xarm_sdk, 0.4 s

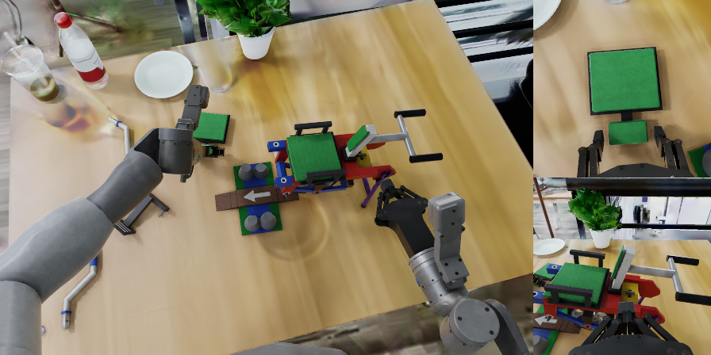R 439 -152 222, 91 37 -18, 38 -92 3, 0. L 583 218 24, 50 -1 -86, -2 -100 0, 62. Camera 123 25 878, 43 4 -90, 10 -100 0
right.set_servo_cartesian([438.9, -152.1, 222.3, 169.9, -79.7, 32.3])
right.set_gripper_position(0)
left.set_servo_cartesian([582.9, 217.9, 23.7, -179.8, -30.3, -1.3])
left.set_gripper_position(724)

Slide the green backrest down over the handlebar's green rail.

right.set_servo_cartesian([438.8, -152.3, 222.3, 170.2, -79.8, 32.0])
left.set_servo_cartesian([586.6, 218.0, 16.6, -179.7, -30.0, -1.2])
left.set_gripper_position(244)
